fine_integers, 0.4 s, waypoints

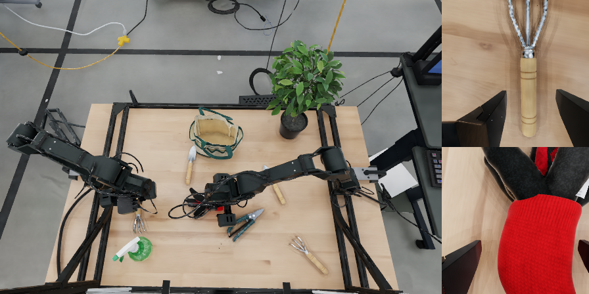R -77 20 36, -4 39 -92, 99 14 1, 80. L -82 324 57, -23 -3 -97, -21 98 2, 40. Camera -291 4 1015, 42 1 -91, 1 -100 0
-7717,1975,3553,-18538,-21281,-3860,7954,-8160,32379,5697,3100,-28882,120,4004

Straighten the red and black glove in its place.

-7666,2105,3393,-18505,-21265,-3804,1022,-8116,32361,5618,3177,-28896,130,3996
